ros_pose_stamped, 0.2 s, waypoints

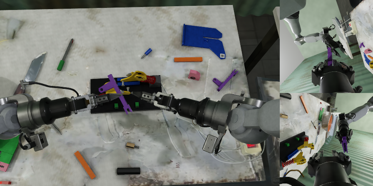R 397 -15 247, 40 88 -26, -14 35 93, 33. L 375 36 308, 14 -98 12, 38 -5 -92, 18. Camera 119 -7 996, 35 -2 -94, -5 -100 0
right_pose: {position: {x: 0.3968, y: -0.0151, z: 0.2474}, orientation: {x: 0.059, y: 0.793, z: 0.569, w: 0.209}}
right_gripper: {position: 0.0326}
left_pose: {position: {x: 0.3753, y: 0.0355, z: 0.3075}, orientation: {x: 0.076, y: 0.661, z: -0.722, w: 0.191}}
left_gripper: {position: 0.0178}

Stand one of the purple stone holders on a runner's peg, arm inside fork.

right_pose: {position: {x: 0.3906, y: -0.0357, z: 0.2528}, orientation: {x: -0.097, y: 0.779, z: 0.590, w: 0.188}}
right_gripper: {position: 0.0330}
left_pose: {position: {x: 0.3353, y: 0.0194, z: 0.2815}, orientation: {x: 0.170, y: 0.672, z: -0.703, w: 0.156}}
left_gripper: {position: 0.0000}
